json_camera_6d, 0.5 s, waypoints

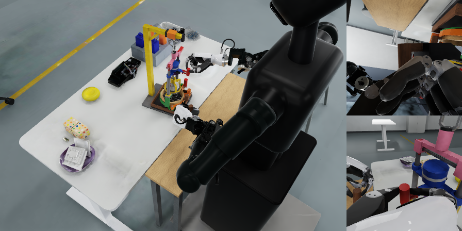R 68 -203 1299, -79 57 -21, -60 -64 48, 15, tips -15 126 190, -16 169 200, -26 128 150, -48 134 143, -69 139 137. L 81 -35 1280, 47 -51 72, -88 -21 42, 19, tips 57 136 190, 60 178 201, 60 135 146, 80 139 136, 101 145 128. Camera 1143, 0 -62 -78
{"right": {"position": [0.068, -0.203, 1.299], "rotation": [-0.139, -0.506, -0.851, -0.595, -0.644, 0.481], "gripper": 0.015, "thumb": [-0.015, 0.126, 0.190], "index": [-0.016, 0.169, 0.200], "middle": [-0.026, 0.128, 0.150], "ring": [-0.048, 0.134, 0.143], "little": [-0.069, 0.139, 0.137]}, "left": {"position": [0.081, -0.035, 1.280], "rotation": [0.065, 0.832, 0.550, -0.883, -0.209, 0.420], "gripper": 0.019, "thumb": [0.057, 0.136, 0.190], "index": [0.060, 0.178, 0.201], "middle": [0.060, 0.135, 0.146], "ring": [0.080, 0.139, 0.136], "little": [0.101, 0.145, 0.128]}}

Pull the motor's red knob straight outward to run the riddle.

{"right": {"position": [0.060, -0.205, 1.303], "rotation": [-0.147, -0.507, -0.849, -0.595, -0.641, 0.485], "gripper": 0.000, "thumb": [-0.015, 0.126, 0.190], "index": [-0.016, 0.169, 0.200], "middle": [-0.026, 0.128, 0.150], "ring": [-0.048, 0.134, 0.143], "little": [-0.069, 0.139, 0.137]}, "left": {"position": [0.081, -0.035, 1.280], "rotation": [0.063, 0.833, 0.550, -0.883, -0.210, 0.420], "gripper": 0.000, "thumb": [0.057, 0.136, 0.191], "index": [0.060, 0.178, 0.201], "middle": [0.060, 0.135, 0.146], "ring": [0.080, 0.139, 0.136], "little": [0.101, 0.145, 0.128]}}
